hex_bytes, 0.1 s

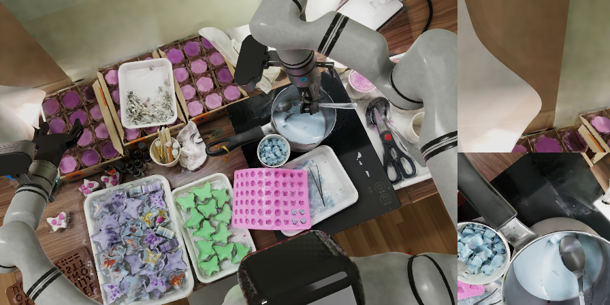R 183 814 301, 34 94 -9, 26 0 97, 9. L -375 872 271, -6 58 82, 100 -3 9, 66. Camera 1008, 0 97 24, 100 0 0

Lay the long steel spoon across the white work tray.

7587767A983C8908A9FFF800800800800800800000
